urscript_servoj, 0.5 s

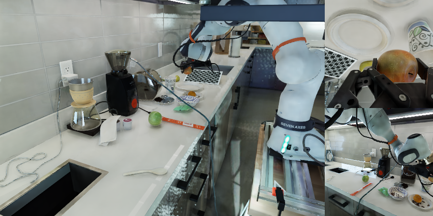R joints -27 39 -13 -96 34 172 -27, 623 -538 161, 47 -41 -78, 64 77 -1, 71. Camera 113 935 491, 40 -84 -36, -90 -43 0
servoj([-0.4626, 0.6861, -0.2355, -1.6722, 0.5971, 3.0064, -0.4715])
rq_move(49)

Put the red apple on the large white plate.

servoj([-0.6233, 1.2101, -0.2732, -1.0091, 0.5779, 2.8632, -0.3344])
rq_move(166)
